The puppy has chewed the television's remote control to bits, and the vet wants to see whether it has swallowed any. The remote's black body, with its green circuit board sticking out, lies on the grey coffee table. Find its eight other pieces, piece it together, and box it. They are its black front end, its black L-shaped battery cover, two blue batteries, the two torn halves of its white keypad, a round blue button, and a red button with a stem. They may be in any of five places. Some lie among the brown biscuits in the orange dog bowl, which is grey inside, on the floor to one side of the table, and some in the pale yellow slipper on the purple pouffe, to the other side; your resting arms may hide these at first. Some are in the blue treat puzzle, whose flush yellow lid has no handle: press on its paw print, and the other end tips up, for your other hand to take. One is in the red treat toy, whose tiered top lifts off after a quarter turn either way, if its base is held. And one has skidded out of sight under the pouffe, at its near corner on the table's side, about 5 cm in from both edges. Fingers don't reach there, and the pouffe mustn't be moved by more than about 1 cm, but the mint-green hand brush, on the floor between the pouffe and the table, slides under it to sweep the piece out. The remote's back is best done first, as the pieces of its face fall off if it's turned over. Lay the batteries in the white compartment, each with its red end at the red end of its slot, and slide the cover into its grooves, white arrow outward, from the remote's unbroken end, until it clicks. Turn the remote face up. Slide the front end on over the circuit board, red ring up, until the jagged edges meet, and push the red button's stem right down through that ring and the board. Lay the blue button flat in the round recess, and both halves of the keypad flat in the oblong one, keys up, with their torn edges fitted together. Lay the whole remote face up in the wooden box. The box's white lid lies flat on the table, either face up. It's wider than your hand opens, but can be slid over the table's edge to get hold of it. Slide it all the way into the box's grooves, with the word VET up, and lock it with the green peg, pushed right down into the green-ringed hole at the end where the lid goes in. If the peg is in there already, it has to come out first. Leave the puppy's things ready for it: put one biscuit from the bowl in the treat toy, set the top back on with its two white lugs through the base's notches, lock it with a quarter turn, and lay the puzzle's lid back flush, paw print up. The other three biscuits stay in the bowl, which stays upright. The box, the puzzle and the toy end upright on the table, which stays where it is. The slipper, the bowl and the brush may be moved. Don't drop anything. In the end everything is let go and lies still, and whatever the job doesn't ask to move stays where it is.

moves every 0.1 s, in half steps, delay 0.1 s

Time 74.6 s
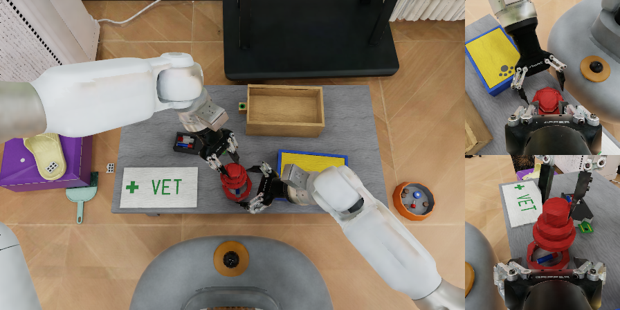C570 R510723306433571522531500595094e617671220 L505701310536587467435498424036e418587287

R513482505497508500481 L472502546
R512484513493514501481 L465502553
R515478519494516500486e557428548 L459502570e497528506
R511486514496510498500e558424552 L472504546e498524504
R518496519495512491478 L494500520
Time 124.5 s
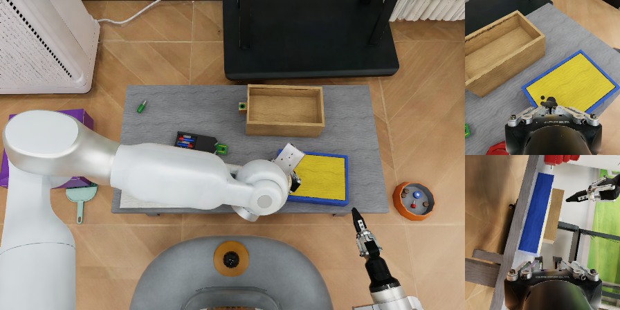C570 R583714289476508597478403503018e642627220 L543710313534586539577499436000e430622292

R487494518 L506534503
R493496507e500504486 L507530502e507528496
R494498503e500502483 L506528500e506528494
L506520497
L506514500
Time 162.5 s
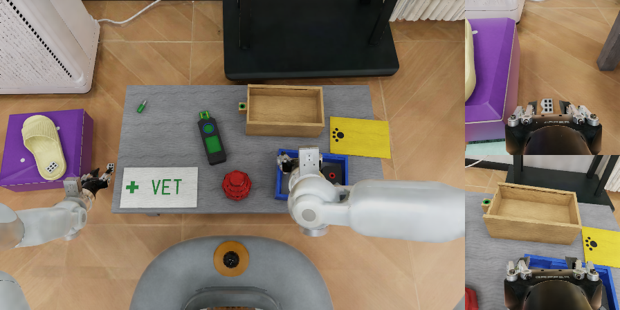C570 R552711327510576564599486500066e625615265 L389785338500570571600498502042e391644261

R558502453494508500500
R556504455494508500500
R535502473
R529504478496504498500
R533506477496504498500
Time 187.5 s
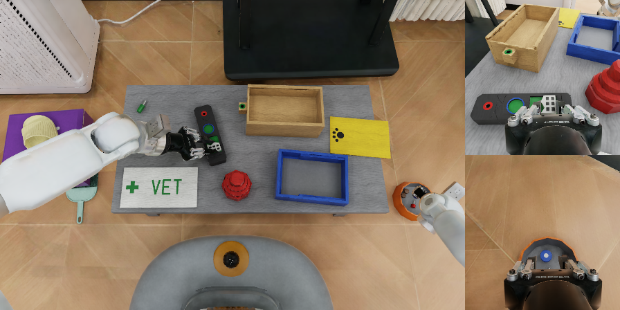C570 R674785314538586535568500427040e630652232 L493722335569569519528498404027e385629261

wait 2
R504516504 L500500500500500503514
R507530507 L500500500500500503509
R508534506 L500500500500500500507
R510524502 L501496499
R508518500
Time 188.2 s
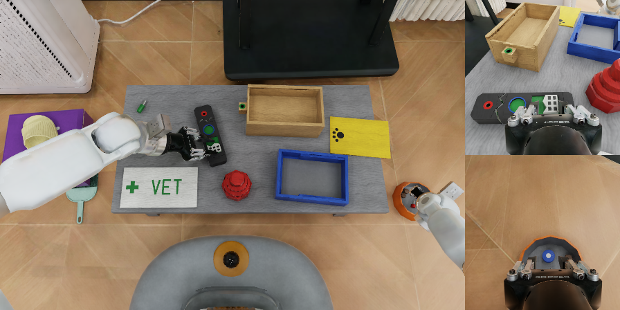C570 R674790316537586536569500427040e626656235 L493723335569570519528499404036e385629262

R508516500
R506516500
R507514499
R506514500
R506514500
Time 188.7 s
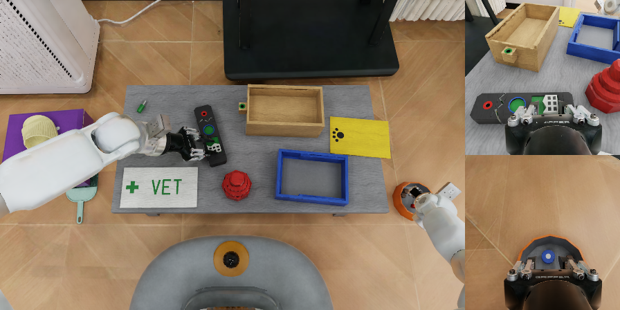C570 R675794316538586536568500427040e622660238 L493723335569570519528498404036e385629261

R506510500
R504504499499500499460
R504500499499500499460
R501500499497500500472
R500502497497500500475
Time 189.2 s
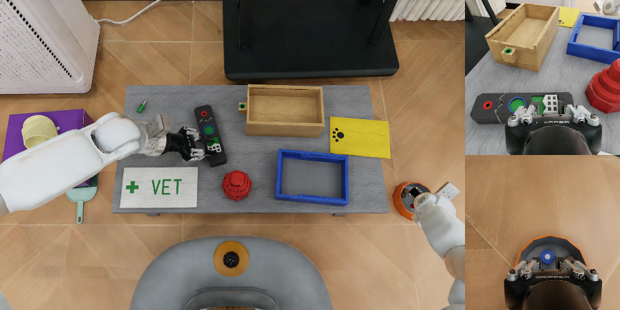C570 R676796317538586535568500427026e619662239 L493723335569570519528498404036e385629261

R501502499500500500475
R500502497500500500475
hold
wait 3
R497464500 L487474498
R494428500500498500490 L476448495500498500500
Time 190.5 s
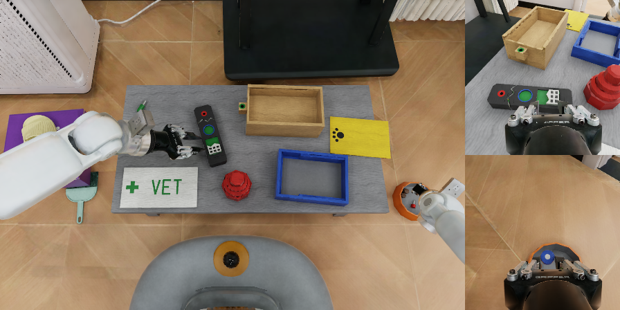C570 R670778318537583541576499435026e633646229 L484714334566571524539495408036e378624254

R456440509504480496490 L455504496496480501500
R454440510506480494490e522462468 L453502497493480501500
R453438512507480496490e519462468 L451502497493478501500
R456440512506482497490 L450502500496478501500e482500464
R457438513507482496490 L451504495494478503506
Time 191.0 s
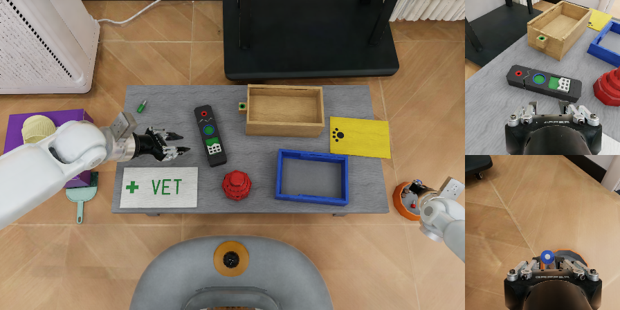C570 R659764319532580551586497449026e640635222 L472714334560573533555492417040e374623246

R456436514507480496490 L452504496493478501506
R457440510506480494490 L453502497494480500500
R457440510506480494490 L449504499494480503500
R454436513507480496490 L448504497494480503500
R459436515507482496490 L451502497496482501500
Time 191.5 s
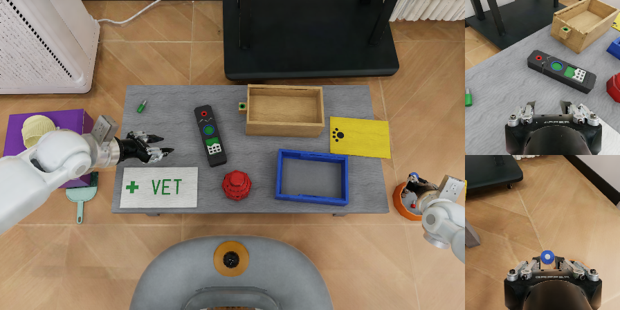C570 R649749321526576560593495465026e643625217 L459715334552576539570488430045e370621238

R457436513507482496490 L451504497494482503500
R457434513507480496490 L453504497494482503500
R459436515507480496490 L456502498496484501500
R459436515507482496490 L455506496496484501500
R456434514507480496490 L455508499496482501500
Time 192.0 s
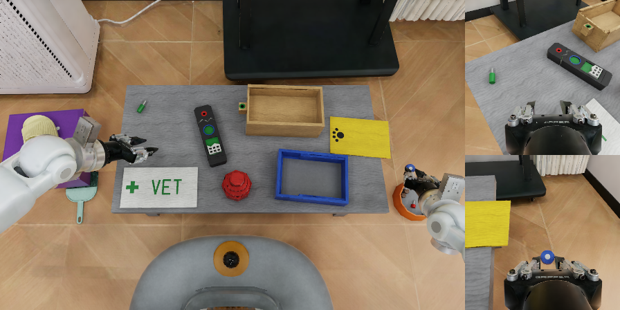C570 R639734323519572567598493481026e645615213 L448715334545578544580486442045e368619232

R457434513509480495490 L459508498494484503500
R457436513507482493490 L455510496494482503500
R452436513506480494490 L452512499494480503500
R456438514507480496490 L453514497494482503500
R453444512506480494490 L451516497494480503500
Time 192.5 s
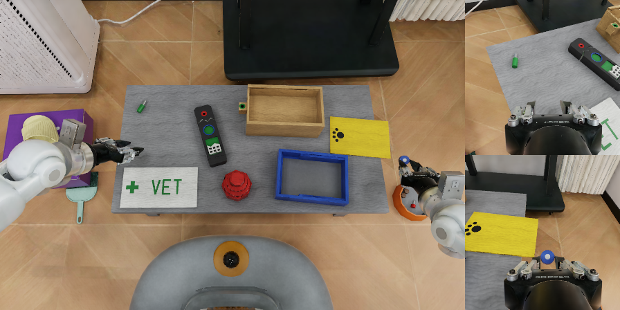C570 R627720325509568573599488498026e645607209 L437716334537580547589484457045e366617228

R445448509504480493490 L441520499493476501500
R447454509504482496490 L448518497494478503500
R443462507504482496490 L443520501494476503500
R438466504503480492490 L441524499493474501500
R440470504503482494490 L443522499494476503500
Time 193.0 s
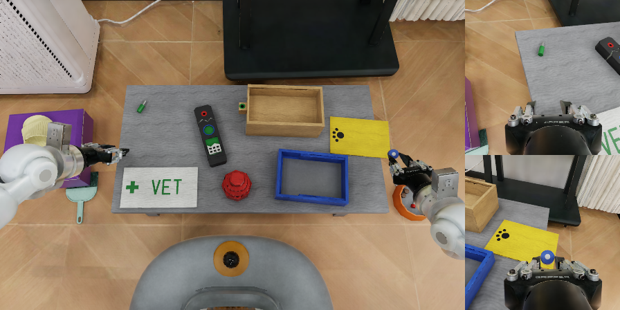C570 R614711326500566575597483515026e645603207 L424721333527583548596483477045e366617225

R439474503503484494490 L446522499494476503500
R434480500500482492490 L446524499491474503500
R431482500500482494490 L446524499493476504500
R431484500500484494490 L453522500494480503500
R428490497500482492490 L455524499494480503500
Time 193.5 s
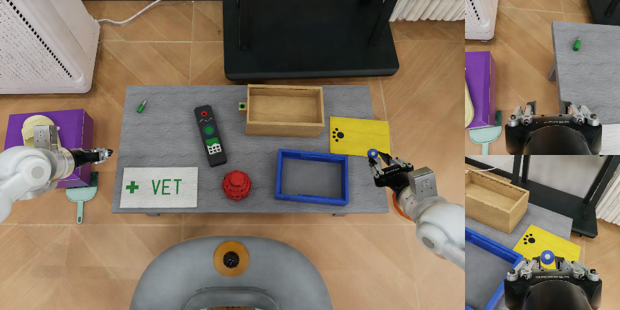C570 R598707324493566574593477529026e645604208 L411726333515587547599484499045e366617225

R424492498500482494490 L450522500494480503500
R426494498500484494490 L455522499494480503500
R424492498500482492490 L450524500494478503500
R422492497499482493490 L455524499496478501500
R424490501500482494490 L452524499494478503500
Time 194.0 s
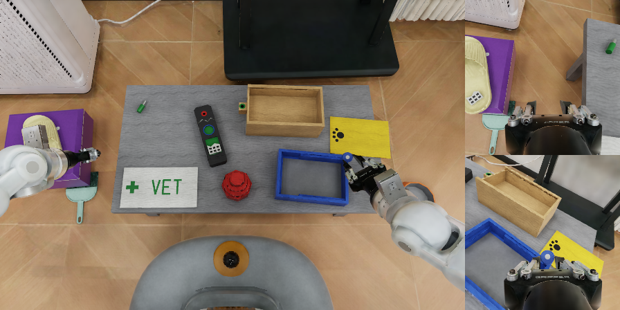C570 R580707322487569571585471544026e645611211 L400731332505589545597485518045e366618226

R424490501500482494490 L452524499493480501500
R426490501500482494490 L453522500494480503500
R426490507499482496490e491558520 L448522500494478503500
R423492509497480494490e487566527 L452524499493480501500
R429494510497482497490 L452522499494480503500
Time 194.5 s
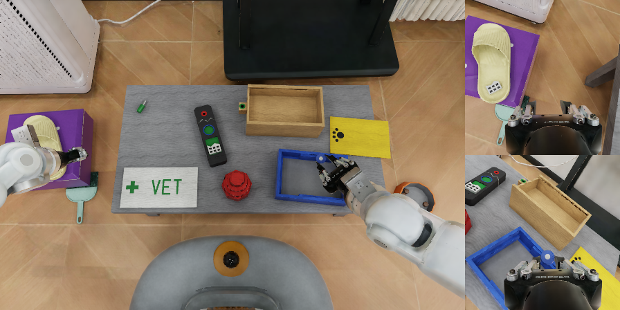C570 R562707321480572567574467558026e643622218 L388736332497592540592487536045e367620228

R429494515497482497490 L452522499494480503500
R430492522497482497490 L452524499494480503500
R433492522496482498490 L452522499494480503500
R438492528496482496490e483460599 L451524497494480503500
R437492535494480494490 L448524497494480503500
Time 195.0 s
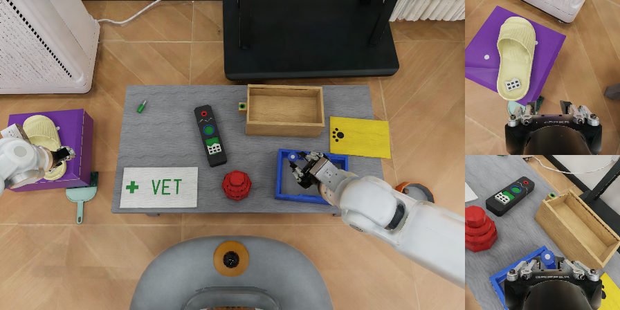C570 R544708323471576558563469571026e639628232 L377741332489593534584491553045e368622231

R440490538496480496490 L448524497494480503500
R444490540496482496490 L449522499494478503500
R441494540494480497490 L448524497494478503500
R441494542493480498490 L448524497494480503500
R444494545493482498490e453468578 L446524496493480504500
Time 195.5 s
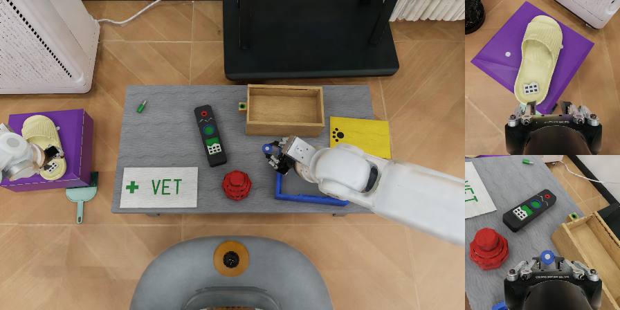C570 R527707329463581546548474584026e631621254 L365746331482595527574494567045e370625235

R441494545494482497490e447462581 L446524496493478501500
R442492544494482497490 L448524497493478501500
R441494542492482497490 L465514495496488504500
R438494545493482498490 L489506497
R437494547494480497490e426456568 L499504499
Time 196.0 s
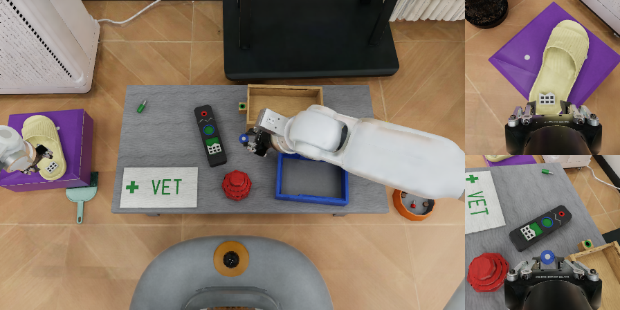C570 R511708336457585532532482593026e618615272 L355750331478595520563498578045e372628240

R460494536496488498490e442450550 L497504497
R464496540497488497490 L497504497
R451504538493482498490
R437502544492478500490
R458500540496486498490e428472538
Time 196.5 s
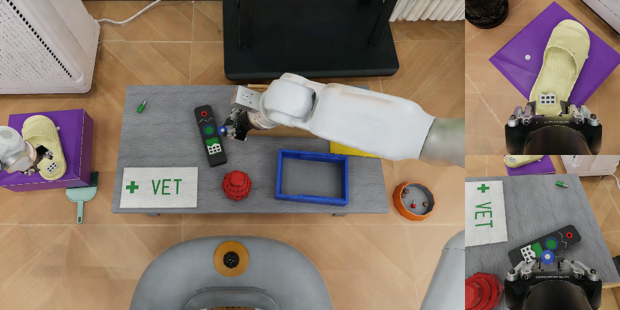C570 R496709342453587517516489598026e602608285 L354751331477595520563499578045e372628240

R467508537496488498490e431476532
R470516529493486498490
R474516530496488498490
R488522520496492501490
R497524511496494501490
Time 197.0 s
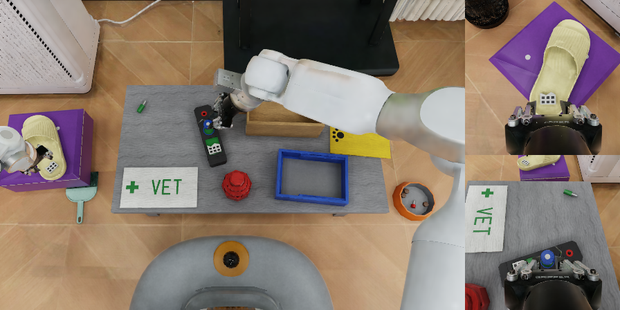C570 R487712348452587506503495600026e586606292 L354751331477595520563499578045e372629240

R504526507496496501490
R500518506
R500516506497498500490
R497514503497496500490
R498512507499496501490
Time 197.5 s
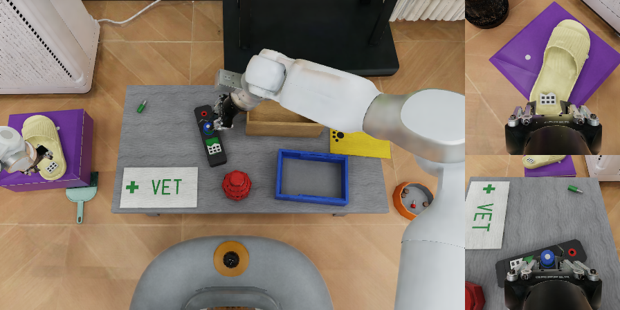C570 R487717348451587501499499600026e582610294 L354751331477595520563499578045e372629240

R501514504
R501510504500498500490
R500504503
R500498506
R498498504
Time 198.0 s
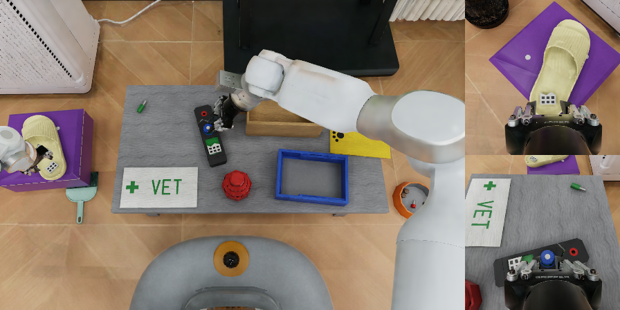C570 R487720349450587499497500600026e580612294 L354751331477595520563499578045e372629240

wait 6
R500506500
R501512501500500503490
R501516499
R503514500
R501508501
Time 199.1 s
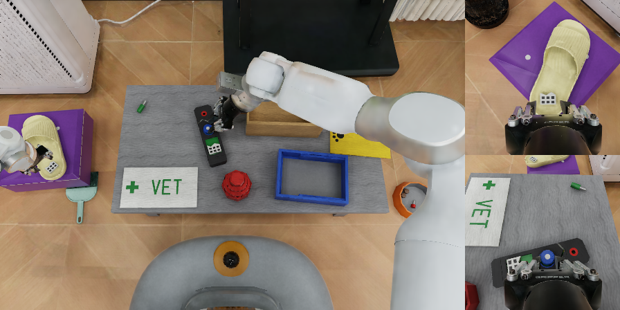C570 R487721349449586499497500600026e580613294 L354751331477595520563499578045e372629240

R503510500
R503512500
R503512497
R503510497e503516497
R504510496e504514499
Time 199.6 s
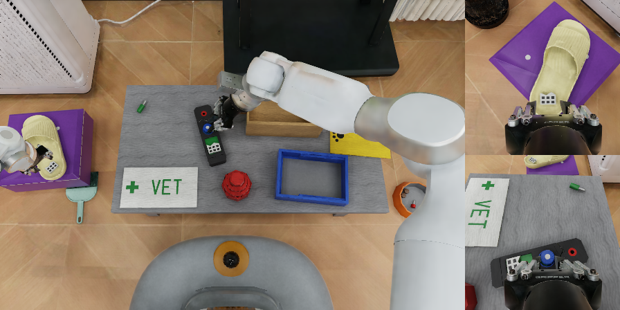C570 R486722350449586499497499600026e580614294 L354751331477595520563499578045e372629240

R504510496
R504510496
R504510496
R504510496
R504510496
R504510496
R504510496
R504510496
R504510496
R504510496
R503504497
R500496500
R501498499
R503498497
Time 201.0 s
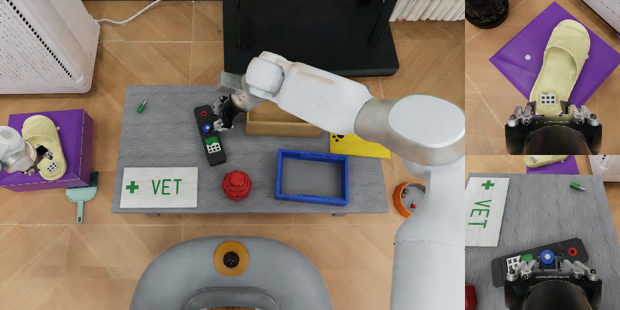C570 R486722349449586499497500600026e580615294 L354751331477595520563499578045e372629240

hold
hold
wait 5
R499502501
R498504504
R500504503
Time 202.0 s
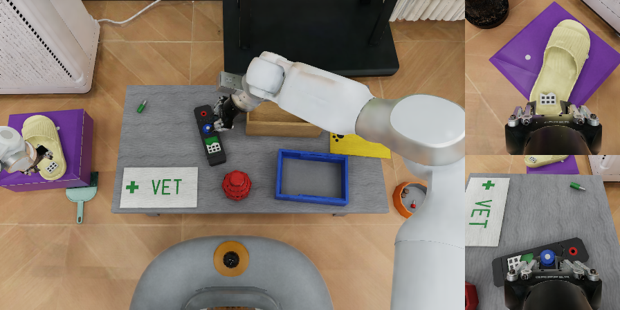C570 R487721349449586499497500600026e581615294 L354751331477595520563499578045e372629240

R499504499
R497504497
R497504497
R497506497
R499506499
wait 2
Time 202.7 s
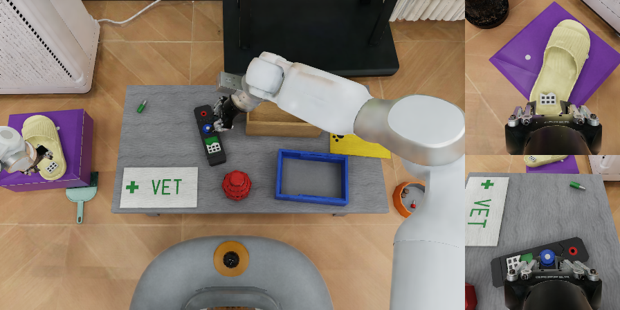C570 R487722349449586499497500600026e580615294 L354751331477595520563499578045e372629240

hold
hold
R499502501
R500504503
R501504501
R501504499
R501504499
R503504500
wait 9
R500502500500500500514 L499520501
R500500500500500500511 L498534504499500499500
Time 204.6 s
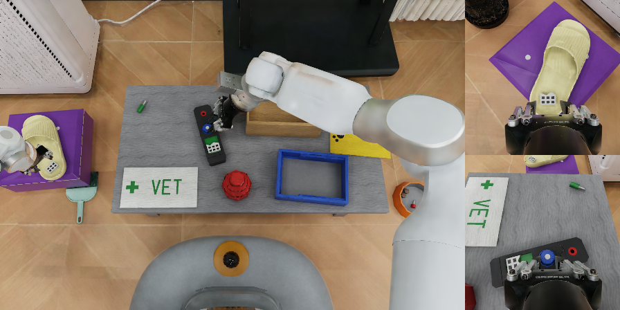C570 R486722350449586499497500600026e580615294 L354751331477595520563499578045e373629240

R500500500500500500509 L497540500
R499494501 L494530497
R499494501 L494526497
R499494501 L497522500
R499494501 L497520497
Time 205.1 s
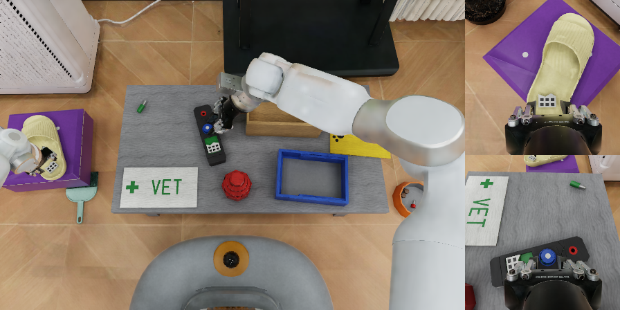C570 R486723350449586499497500600035e580616294 L354758332478595520563499578045e375633244

R499496501 L497518497
Re506510497 L499516496
Re506512497 L500516497
L497514497
L500508497499500499460
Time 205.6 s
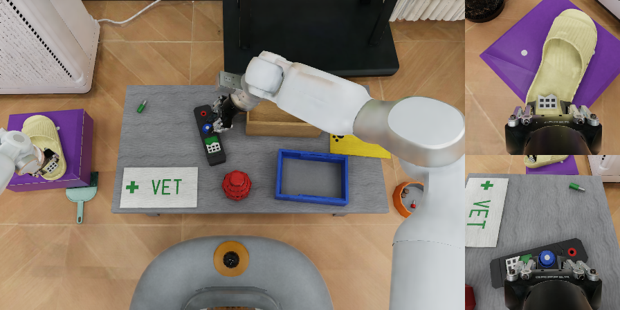C570 R486722350449586499497500600035e580617294 L353762332478595520563499578045e377635245

L500504497499500499460
L500502497500500500465
L501502499500500500465
L501502499500500500465
hold
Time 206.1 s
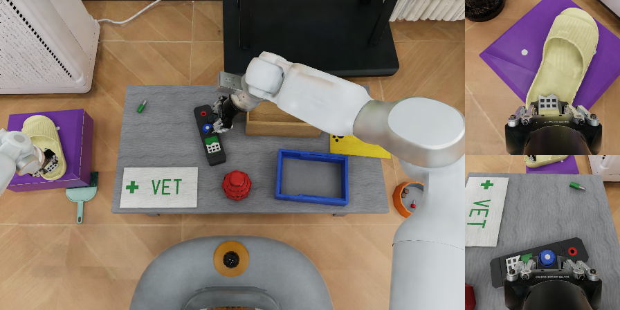C570 R486722350449586499497500600035e581616293 L353763332478596519563499578035e377635245

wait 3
R514468498501502501500 L506474500501506499490
R530434494503504500500 L511450500503510500490
R546442484511510503500 L514446506506516503490
R549472470517512506500 L524460510507522502490
R556496449513514507500 L528470506507524502490
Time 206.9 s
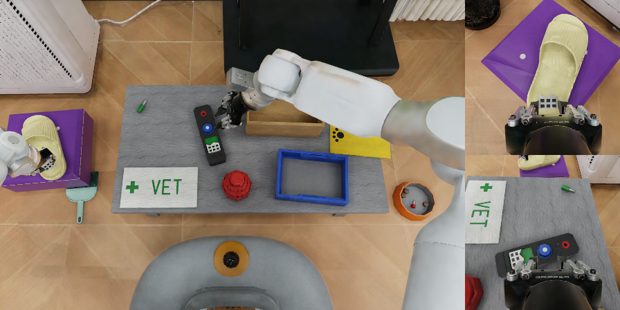C570 R494714349449585507504494600035e593612289 L355755332479595523569498572035e373630241

R555496448515514507500e602510439 L523470503506522503490
R556498449515514507500 L523472503504522502490
R554500446514514509500 L524470505506522500490
R531498463508508506500 L514480503504514502490
R532500461508508506494 L514480503504514502490
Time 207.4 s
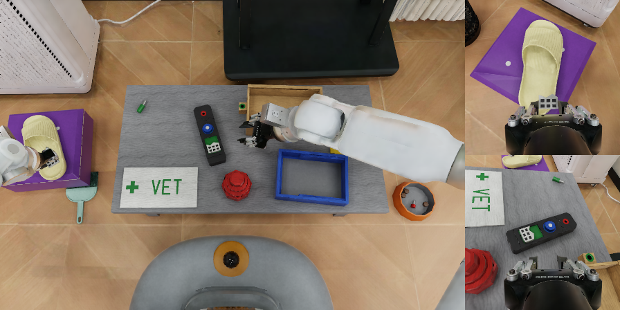C570 R510714340446580526518480596035e616613274 L361749333482593531582496557035e370625235

R546496464515512505494 L518476505506518503490
R561504451514516506500 L518470502506520503490
R531502460508508506500 L517480503503514500490
R532504461508508506500 L515480505503514500490
R546496464514514506500 L515476505506518503490
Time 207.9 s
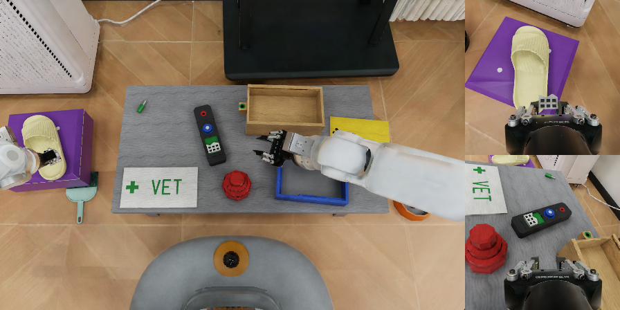C570 R521713333447574542529470591030e629615260 L365744333486592537589496545035e368622231

R562504452514518506500 L517470503506520503490
R533502463508510506500 L514480503504514502490
R533506463507508504495 L514480503504514502490
R547498469514512506495 L517476503504518502490
R563506456513516507500 L520470503506520503490
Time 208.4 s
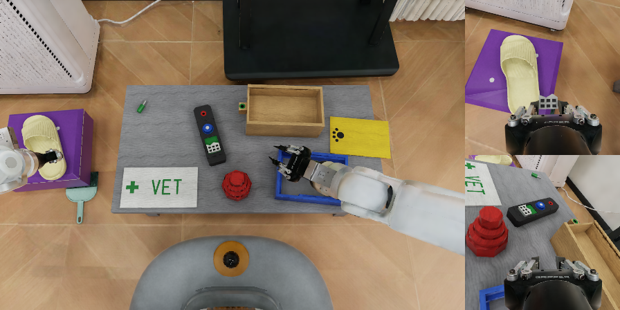C570 R534712327450565557541460582028e637615245 L369739333490590542595496530035e367620228

R538506467507510504500 L513478505504514502490
R539506471506510506500e515504449 L514480503504514502490
R552496476511514509500e517500437 L515474505504518504490
R570504469510518507500 L520470503504522504490
R537502478504510504500 L514480503504514502490
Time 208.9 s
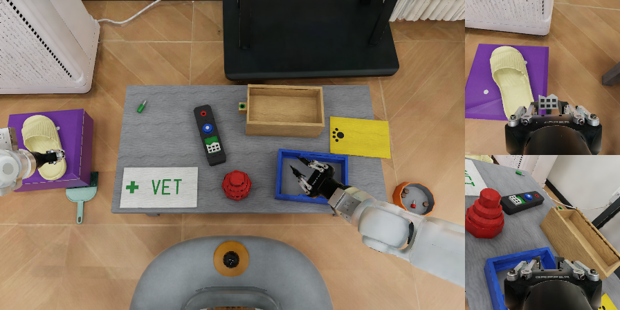C570 R548712321454556569553455572026e642615230 L373734334495588546599498514035e366617224

R539504483503508506500 L511480503503512503490
R554498487508512509500 L517476503504518504490
R577506482507516507500 L521470505506522503490
R546508487504510504500 L510480502503512503490
R547506494503510506500 L511480503503510503490
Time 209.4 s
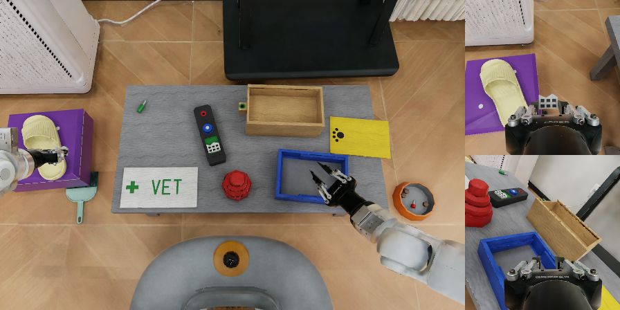C570 R561712317459549577563454563026e644612220 L378729334500587550600500499035e365615221

R558500497503510509500 L518474505504518504490
R579504496504514507500 L520470503504522504490
R550504497503510506500 L511480503503512503490
R550506497500508506500 L510480504503510503490
R561500503503510509500 L515474505503518506490
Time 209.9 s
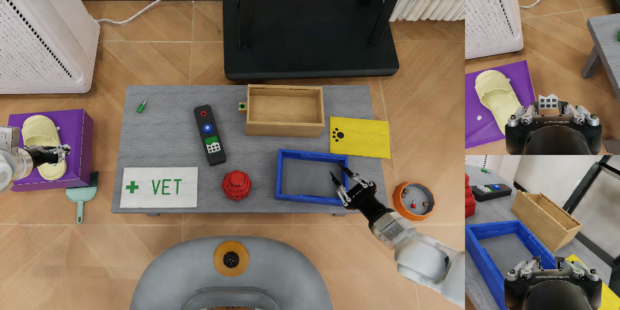C570 R574712317462544582570456556026e645610214 L382725334504586551599504486035e365613219

R581504503503514509500 L518468505506520506490
R552506500501510504500 L511476506504512504490
R552506500501510504500 L513476507503514503490
R562502502504512510500 L520470509504520504490
R579506502503514509500 L520464509506522506490
